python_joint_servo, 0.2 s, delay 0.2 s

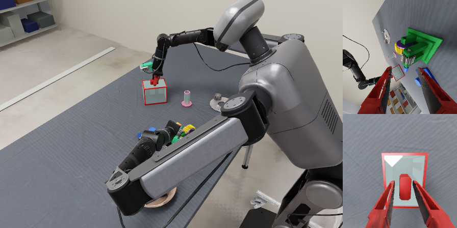R joints 33 160 -121 -4 -69 -5, 621 -202 121, 18 17 -97, 69 -72 0, 39. L joints -9 120 -46 27 25 111, 303 95 136, 12 -83 -55, 16 56 -81, 51. Camera -140 808 906, 42 -66 -63, -84 -54 0
right.servo_j([0.579, 2.788, -2.118, -0.078, -1.208, -0.095])
right.gripper.move(0.039)
left.servo_j([-0.151, 2.103, -0.798, 0.468, 0.435, 1.944])
left.gripper.move(0.051)

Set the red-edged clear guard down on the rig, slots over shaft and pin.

right.servo_j([0.579, 2.789, -2.119, -0.079, -1.206, -0.094])
right.gripper.move(0.000)
left.gripper.move(0.052)
